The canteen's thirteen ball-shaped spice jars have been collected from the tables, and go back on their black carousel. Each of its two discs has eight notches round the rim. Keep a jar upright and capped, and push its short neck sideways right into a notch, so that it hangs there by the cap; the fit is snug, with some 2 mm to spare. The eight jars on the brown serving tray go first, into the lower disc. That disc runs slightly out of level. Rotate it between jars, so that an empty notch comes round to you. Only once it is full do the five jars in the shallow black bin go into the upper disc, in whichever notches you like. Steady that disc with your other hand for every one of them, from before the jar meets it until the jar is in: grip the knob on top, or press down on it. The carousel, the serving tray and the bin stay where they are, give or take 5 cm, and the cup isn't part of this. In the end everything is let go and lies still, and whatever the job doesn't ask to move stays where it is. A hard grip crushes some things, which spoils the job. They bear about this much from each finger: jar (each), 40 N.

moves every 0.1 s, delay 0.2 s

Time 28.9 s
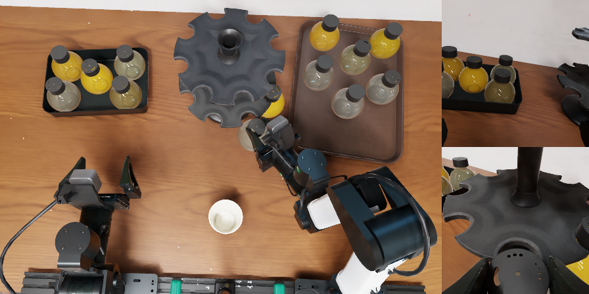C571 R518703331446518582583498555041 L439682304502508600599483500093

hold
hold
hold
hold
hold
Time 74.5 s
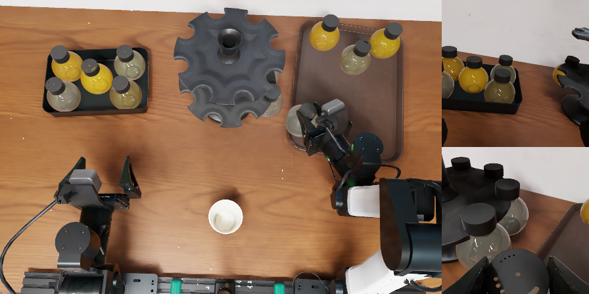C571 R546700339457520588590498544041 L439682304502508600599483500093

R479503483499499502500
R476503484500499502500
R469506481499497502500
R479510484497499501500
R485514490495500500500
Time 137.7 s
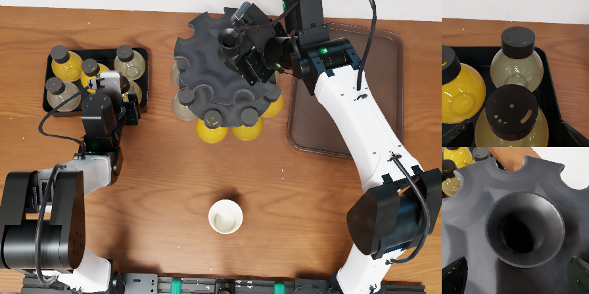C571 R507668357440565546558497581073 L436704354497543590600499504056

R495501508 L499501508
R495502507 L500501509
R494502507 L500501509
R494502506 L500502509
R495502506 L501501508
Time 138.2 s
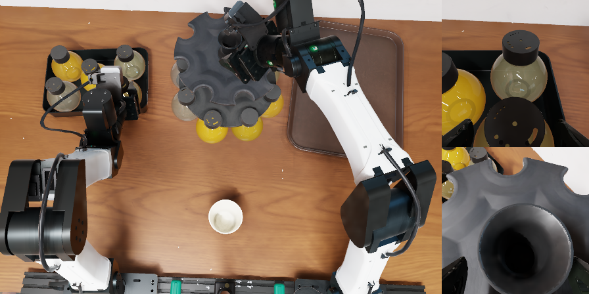C571 R504671359440566546559497581073 L436705358497542590600499504056

R497500505 L501501505
R498499504 L502499503
R499497504 L502499501
R499497503 L502498501
R499498503 L502499501
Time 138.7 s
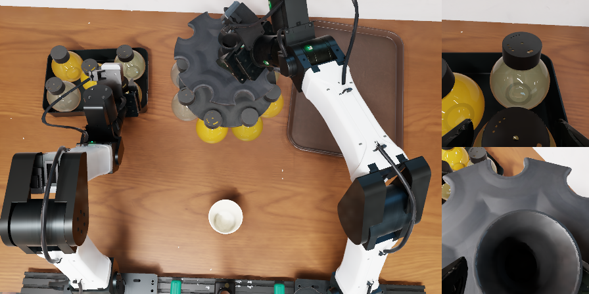C571 R502672360441566546559497581073 L435706361496542590600499504056

R499498503 L502499501
R499499502
hold
hold
hold
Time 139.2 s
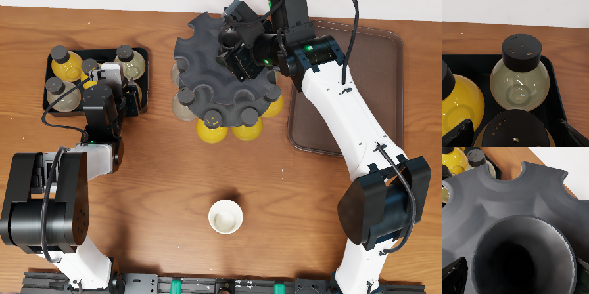C571 R502671361440565547560497580073 L435706361496542591600499504056

hold
R499503501500500500495 L501500500501501500495
R499506501500500500495 L501500500501501500495
R498509501500500499490 L500501499500501500490
R498512500499500499490 L500502498499500500490
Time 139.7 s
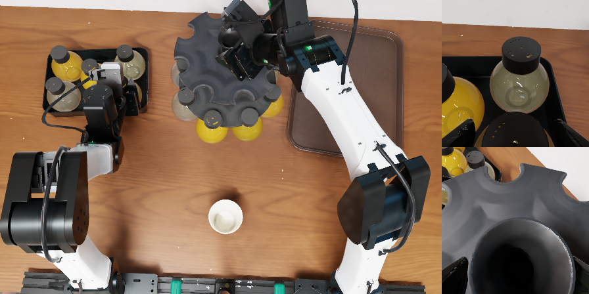C571 R502671361440565548560497580069 L435705361497541591600499504053

R499513499498500499490 L500501498499500500490
R501513498498500499490 L500502498499500500490
R502511497498500499490 L500501498499500500490
R503511496497500499490 L500501498499500500495
R503512495497500498490 L500501499500500500495
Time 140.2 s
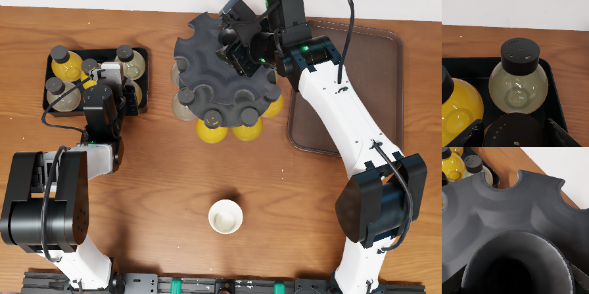C571 R501672363440563549560496580052 L436705361497540591600499503042

R503512495497500498490 L500501498500500500495
R504511496497500499490 L500493498499501500505
R504509497497500499490 L500483498500503500500
R504509497498500499495 L500468499501505500500
R504509497498500499495 L501454502503507500500
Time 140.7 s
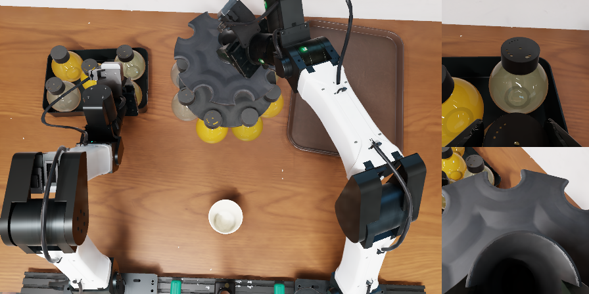C571 R500672362440563549560496580038 L436705361497541591600499503041

R504509497497500499495 L503444506506508500500
R504509497497500498505 L507436506508509501500
R503509497497500498500 L511436502508510501500
R502508497 L513436499508511501500
R502507498 L521442493509511500500
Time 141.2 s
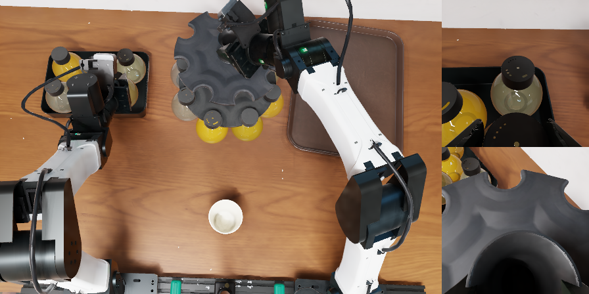C571 R500672362440563549560496580038 L435696359503547588600499497041

R502507498 L527450487508511500500
R502507498 L533458482507511500500
R502507498 L538468478506511500500
R501507498 L541477475505510500500
R501507498 L540487471502509500500
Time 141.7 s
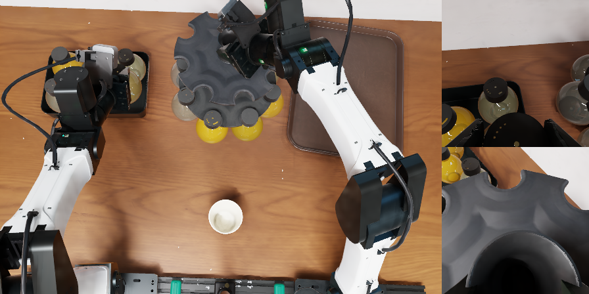C571 R500672362440563549560496580038 L443678353515543589599499484041

R502507498 L527493479501506500500
R502507498 L524492480502504500500
R501507498 L527493477502504500500
R501507497 L534493472501506499500
R502507498 L522492481502503499500
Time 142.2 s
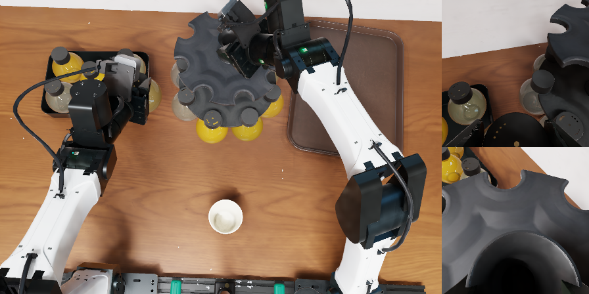C571 R500672362440563549560496580038 L456674344526541587596500472041

R502507498 L522493483502502499500
R502507498 L526496481501502499500
R502507498 L532496478500504499500
R501507498 L522495484
R501507497 L518497492501500498500
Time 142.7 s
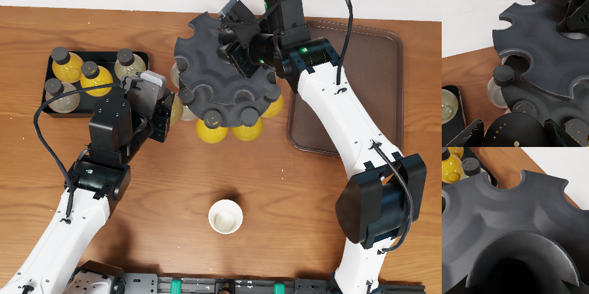C571 R500672362440563549560496580038 L469672335535540585592501461041

R502507498 L517500497501500498500
R502507498 L517501498
R502507498 L515502500500500498500
R501507498 L512502501
R501507497 L511500502
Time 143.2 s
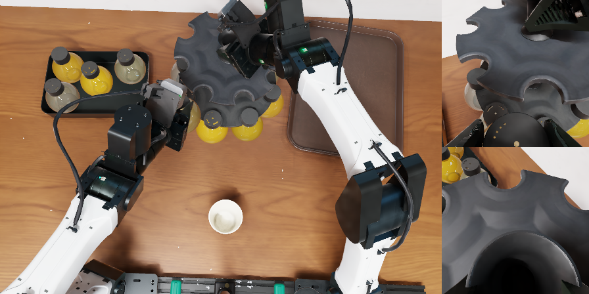C571 R500672362440563549560496580038 L478671331540540583590501456041

R501507498 L510498502501499498500
R502507498 L510496503
R502507498 L510495503502499498500
R502507498 L510494504502499498500
R502507498 L507492504502499498500
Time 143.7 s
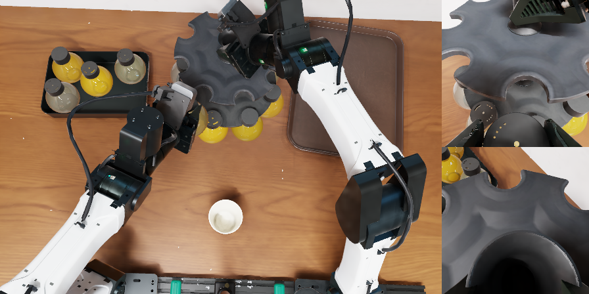C571 R500672362440563549560496580038 L482674331541542581589501455041

R501507498 L504491504502498497500
R501507497 L503488504503498497500
R501507498 L503488504503498497500
R502507498 L503488504503498497500
R502507498 L503488504503498497500
R502507498 L503489504503499498500
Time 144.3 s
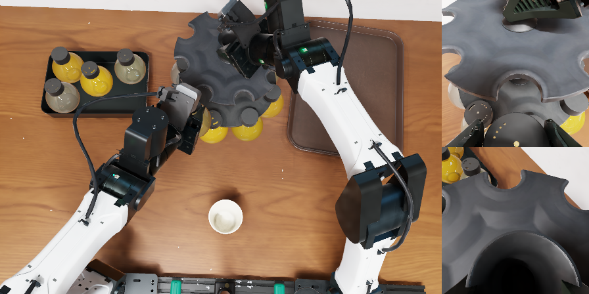C571 R500672362440563549560496580038 L483675331541542581589501454042

R502507498 L502492503
R502507498 L501496502
R502507498
R501507497
R501507497
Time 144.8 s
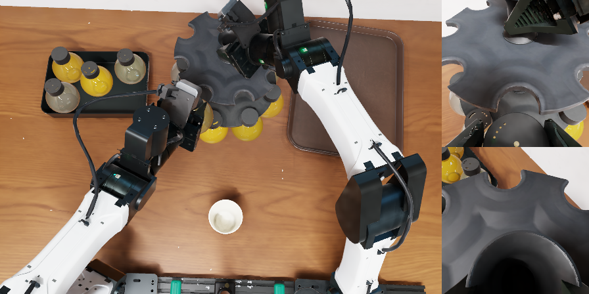C571 R500672362440563549560496580038 L484672332541539582589500455042

R501507498
R502507498
R502507498
R502507498 L501500501
R502507498 L502499503
R502507498 L502499505
R501507498 L503499506
R501507497 L502500504
R501507498
R502507498
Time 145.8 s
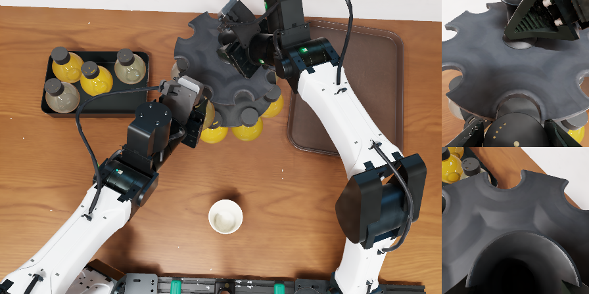C571 R500672362440563549560496580038 L485672334541539582589500455042

R502507498
R502507498
R502507498
R502507498
R501507498
R501507497 L501500503
R501507498 L502499507499501499500
R502507498 L504500509
R502507498 L505500508
R502507498 L505501507
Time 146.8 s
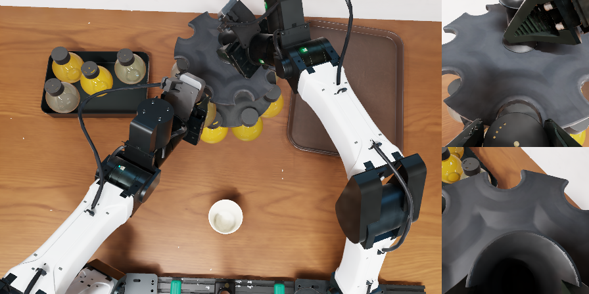C571 R500672362440563549560496580038 L485671335541539582589500455042

R502507498 L505501507499501500500
R502507498 L504501506
R501507498 L504500506
R501507497 L504501506
R502507498 L504501505499500500500
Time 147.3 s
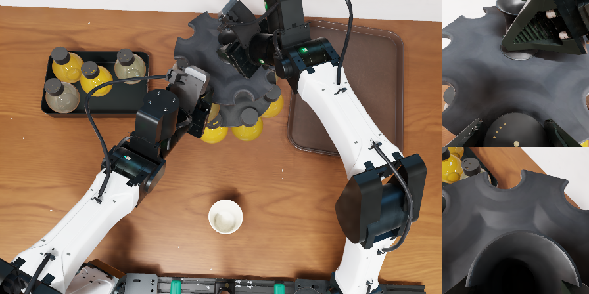C571 R500672362440563549560496580038 L487672338541540582589500455042

R502507498 L502501503
R502507498
R501507497
R501507498
R502507498
R502507498
R502507498
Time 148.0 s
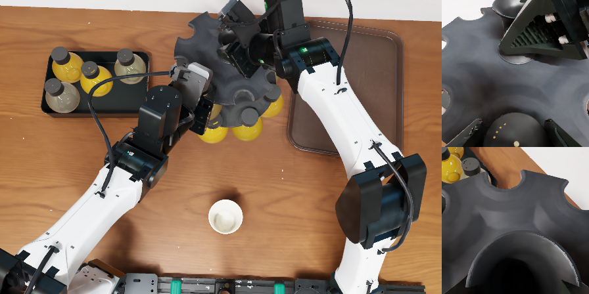C571 R500672362440563549560496580038 L488672340542540581589500454042

R501507498
R501504497 L500500501500500500518
R502501498 L500500500500500500518
R502500498 L500501499499500500511
R502500498 L499503498
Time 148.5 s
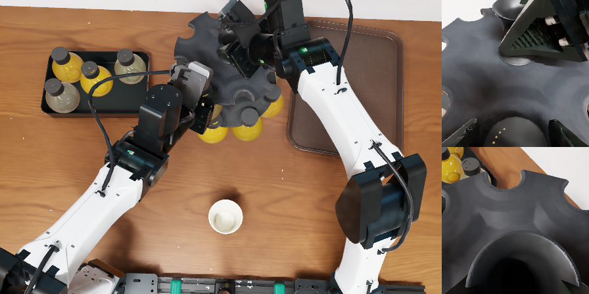C571 R500672362440563549560496580038 L489671340542540581589500454053

L499503499
L499503498
L500503498
L500503498
L499502499
L499502499
hold
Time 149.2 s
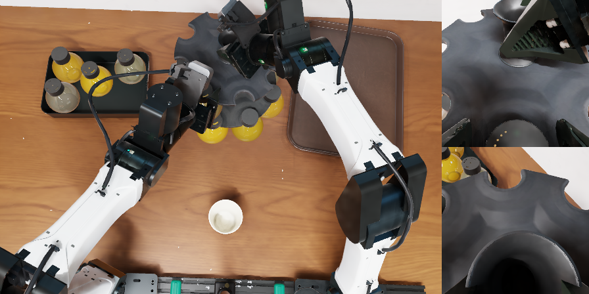C571 R500672362440563549560496580038 L489671340542540581589500454058

hold
hold
R501498499499500499535
R501496500499500499535 L500501499
R499489505502500501518 L495501502500504500500
R499486506 L490501505501508500500
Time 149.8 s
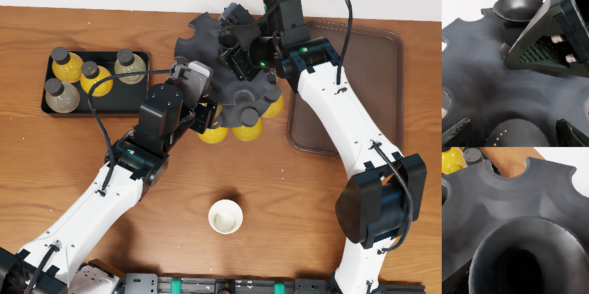C571 R501674361441566546560498580063 L489672340542541581589499454058

R498484506 L484500511502514500500
R498483506503500501500 L484500514502519501500
R498482507504500501500 L487499516503522501500
R498481508504500501500 L493494516505524500500
R497482508505500502500 L498493514505525500500
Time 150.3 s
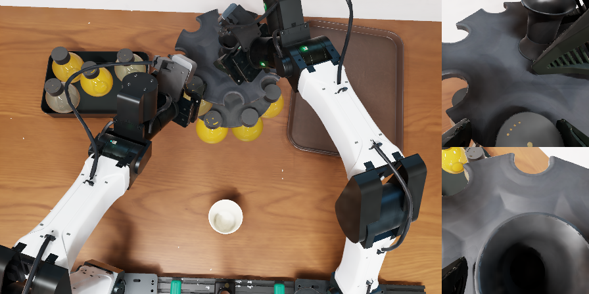C571 R501674360441567545560499580072 L482673344547541578586497449059

R497482509505500502500 L500493513505524500500
R498482508505500502500 L501492512505521499500
R497482508505500502500 L501492511506519499500
R498483507505500502500 L501492510506517499500
R499486505504500501500 L500493510505515500500
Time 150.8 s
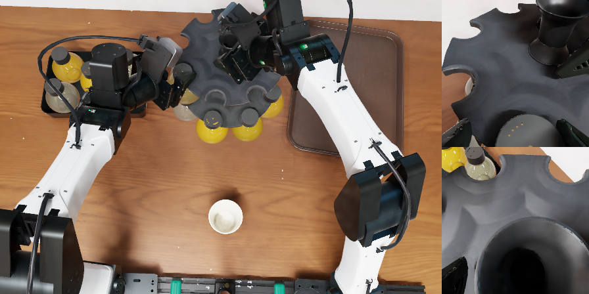C571 R501673360441568544560499580072 L477673352565540564571497430059

R499492503 L500493509505513500500
R500495502 L500493508505511500500
L500494506505509499500
L500495505505507499500
L501496501504503500500
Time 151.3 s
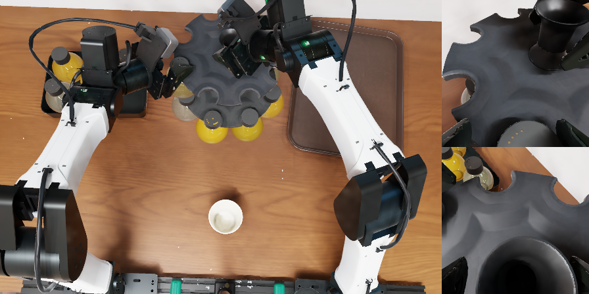C571 R500670362440565547560497580072 L477672356574538556561497421059

L501495499503499500500
L499495497503497500500
L496496494502496500500
L491493490501494500500
L487488488502492500500
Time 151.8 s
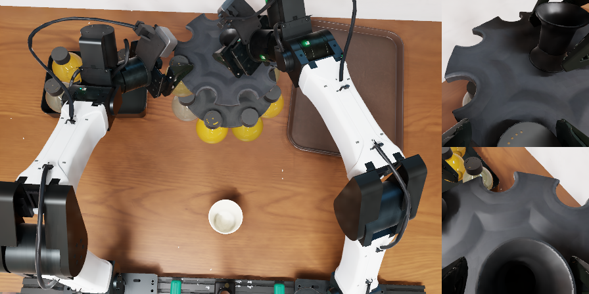C571 R500669362441565547560497580072 L477672357574537556561498421059

L478483483502487501500
L469481480501483501500
L472485486501485501500
L468495491500483500500
L463507493498480500500
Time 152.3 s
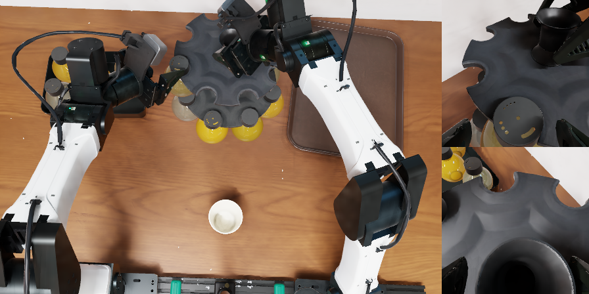C571 R500669362441565547560497580072 L471667350567536565570500429059

L456516498497477500500
L454517503499476501500
L465514504499481500500
L466519505499482500500
L465520508500481500500
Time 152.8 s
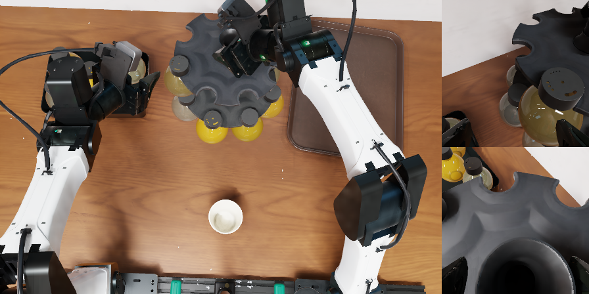C571 R500669362441565547560497580072 L457670349549538579585499448059

L467522507499483500500
L465529507497482500500
L462534509496481500500
L465533508496482500500
L463533508496481500500
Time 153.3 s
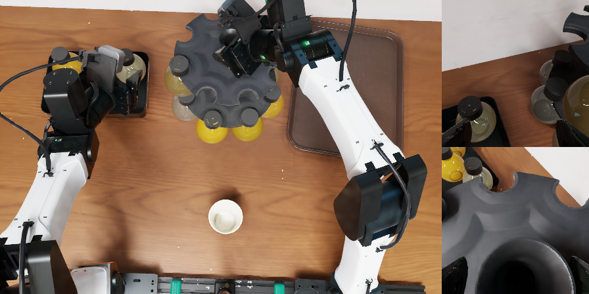C571 R500669362441565547560497580072 L446675352532536588594500466059

L462533508497480500500
L465531506497482500500
L463534505496481499500
L463532505497481499500
L464531505497482499500
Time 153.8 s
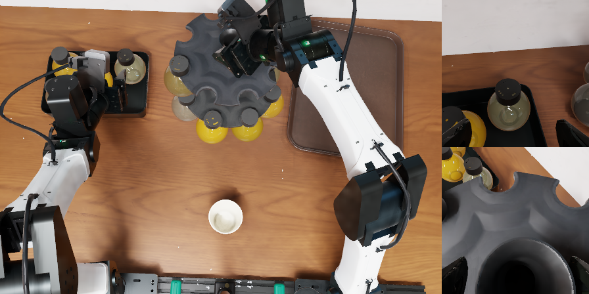C571 R500669362441565547560497580072 L436685356514538592599500485059

L474525501496487500500
L478520500497489500500
L480516501498490500500
L479517501498490500500
L480515501499490500500
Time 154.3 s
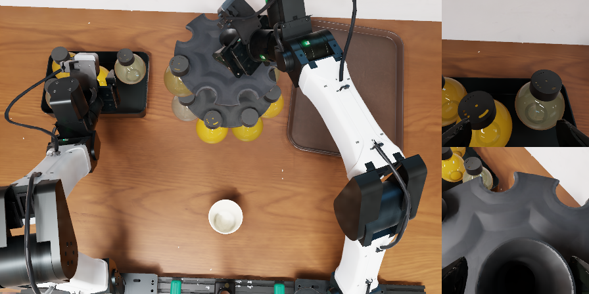C571 R500669362441565547560497580072 L426693359498540592600499503059

L483511502500492500500
L484511501499493500500
L485510501499493500500
L486508502500493501500
L486507503500493501500
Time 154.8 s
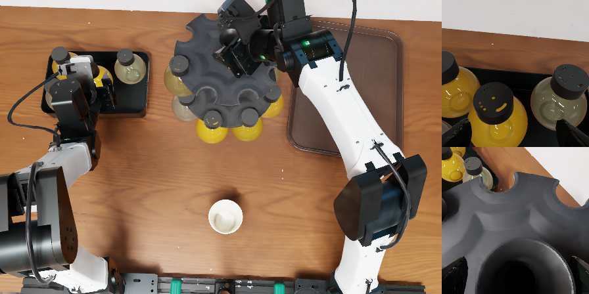C571 R500669362441565547560497580072 L422698360491541591599498511059

L488505502500495501500
L490502502501496501500
L492499502501497501500
L492500502
L493501502
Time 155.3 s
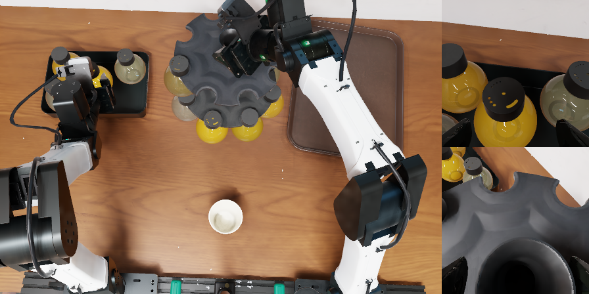C571 R500669362441565547560497580072 L420700360486542590599499515059

L493500502
L494500502
L496497503
L498497502
L499498502
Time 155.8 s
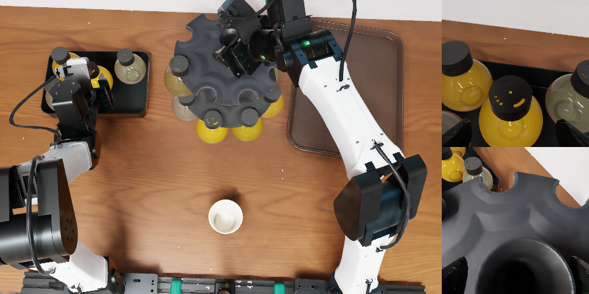C571 R500669362441565547560497580072 L418701360485542589598499517059

L500499501
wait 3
R501506499500500500495 L500502503
R502511499500500500495 L499504506
R503517497499500500490 L498506509500501500500
R505522494498500500490 L498507510
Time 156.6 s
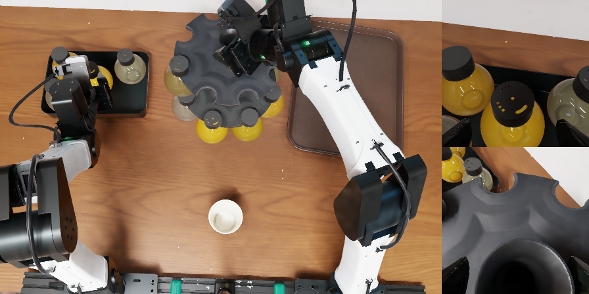C571 R500669362440565547560497580070 L418700361484541590598500518059

R504516494498500500490 L498507512500502500500
R504507494499500500490 L498507512
R504502494499500500490 L499506509
R504503494499500500490 L500505508499503500500
R504503494499500499490 L501505508499503500500
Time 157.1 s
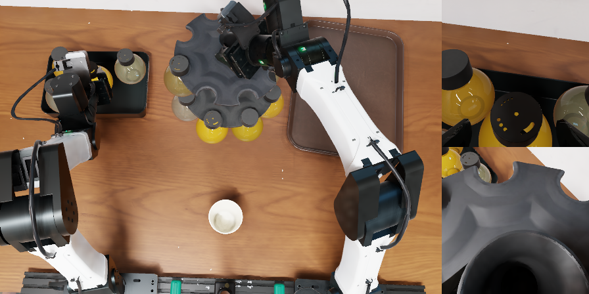C571 R500674363440564547560497580050 L416703366483541590598500519059

R505503494499500499490 L502505508499504500500
R504502495499500499490 L503506504499504500500
R504502496499500499490 L503506504499504500500
R503502497499500499495 L503506505499504501500
R502502498499500499495 L503506507499504501500
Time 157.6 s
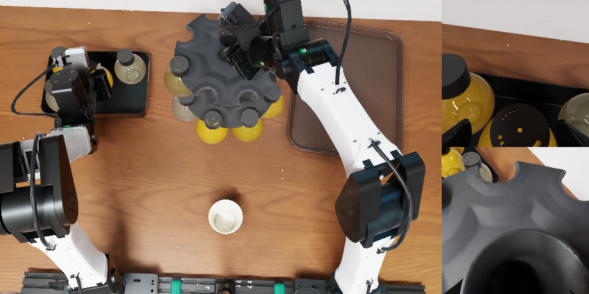C571 R500674362440564547559497580039 L415704369484541590598499518059

R501502498499500499495 L503505506499504501500
R501501499500500500505 L503503503499503501500
L504501501499503501500
L504501500499503501500
L504502500499503501500
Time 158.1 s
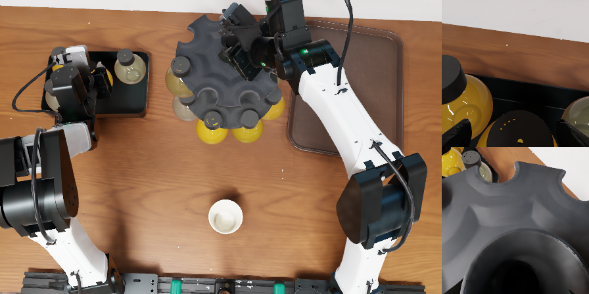C571 R501674361440564547560497580039 L414705371484541590598499518059

L504502500499503501500
L503502500499503501500
L503502500
L502502500
hold
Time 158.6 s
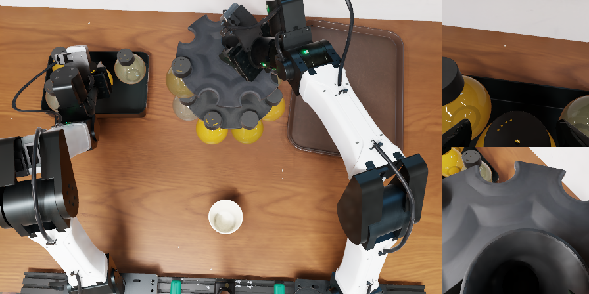C571 R501674361440564547560497580039 L415705371486541590599500516059

hold
hold
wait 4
L499500500500500500495
L499500500500500500495
L500500500500500500490
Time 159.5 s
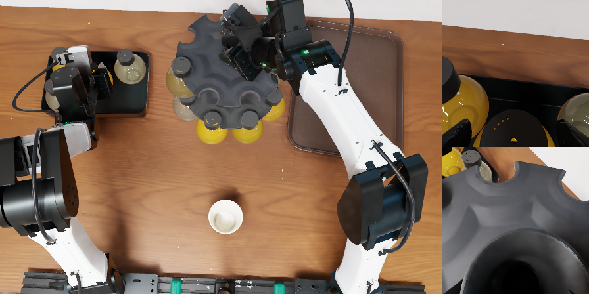C571 R501674361440564547560497580039 L415706371487542590599500515058

L500499500500500500490
L500500500500500500490
L500499500500500500490
L500499500501500500490
L500499500501500500490
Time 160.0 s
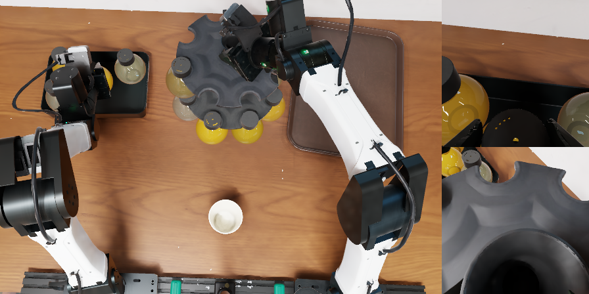C571 R501674361440564547560497580039 L415706371487542590599500515043

L500499500500500500495
L500500500500500500495
L500491500501501500495
L500482500501502500505
L500467501501504500500
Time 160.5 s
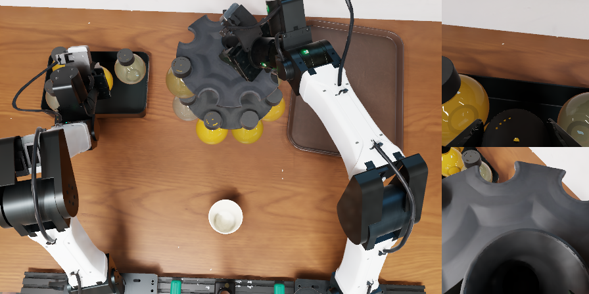C571 R501674361440564547560497580039 L415706371487542590599500515041

L501452500502506501500
L501443502505507501500
L506435502508508502500
L510436499507509502500
L513439496506510501500
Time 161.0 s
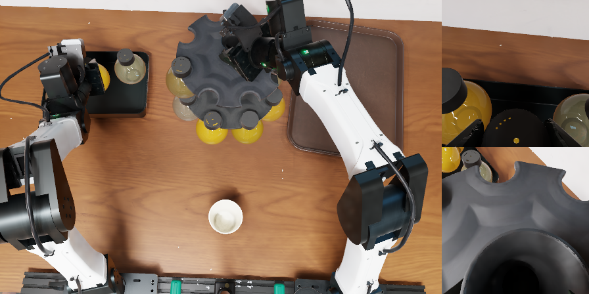C571 R501674361440564547560497580039 L415698370492546588599499510041

L520444490506511501500
L527450483507511501500
L531457479506511501500
L537472474504510501500
L542487469501510501500
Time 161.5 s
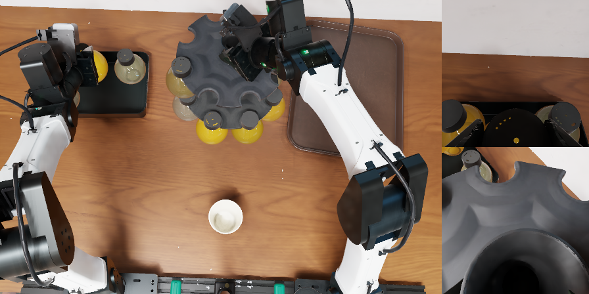C571 R501674361440564547560497580039 L419680367501543591600499499041

L544495468500510500500
L541495467500509500500
L540493467501508500500
L540493467501508500500
L539495467501508500500
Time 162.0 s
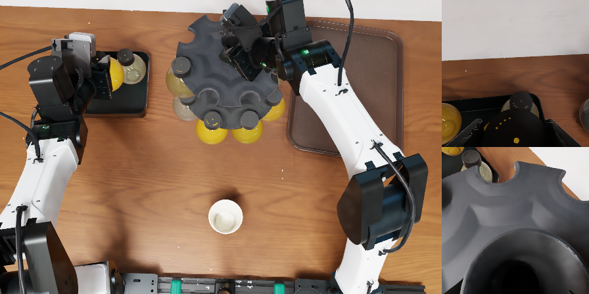C571 R501674361440564547560497580039 L433674357511540591599499488041

L538496467500507500500
L536497468500506500500
L535497468500506500500
L533498468500505500500
L532499468500504499500
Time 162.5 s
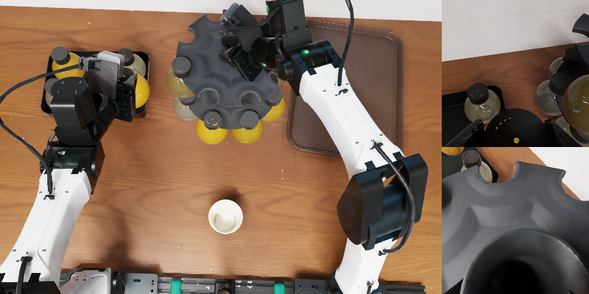C571 R501674361440564547560497580039 L449671345523539589597500475041

L532499468500504499500
L532500469499503499500
L531500470499503499500
L532502475499503499500
L533504480499503499500
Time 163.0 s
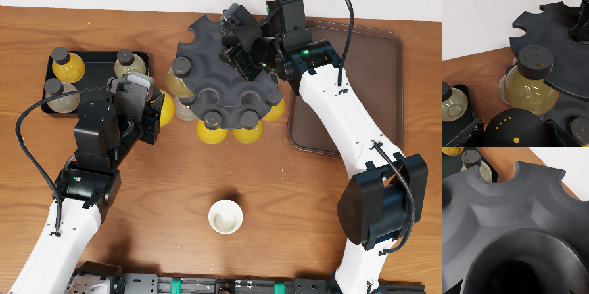C571 R501674361440564547560497580039 L464669333534538586593501463041

L532507484498503499500
L520508489
L514509497498499499500
L513510503499499500500
L515509505
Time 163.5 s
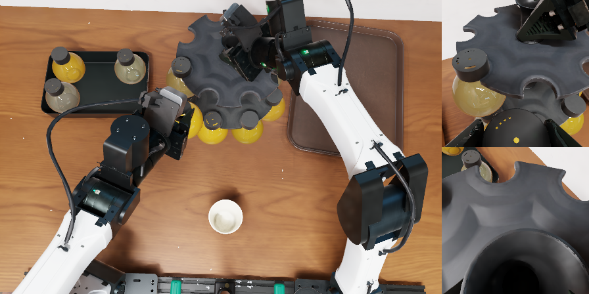C571 R501674361440564547560497580039 L478668326542538583589501455041

L514506504500500499500
L511501504
L509498503
L509496503501499498500
L508493504
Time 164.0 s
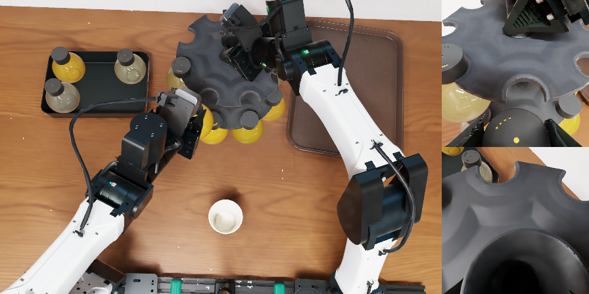C571 R501674361440564547560497580039 L484672328543540581588501453042

L509492505502500498500
L509492504
L507492503
L505491501502499498500
L503490501502499498500
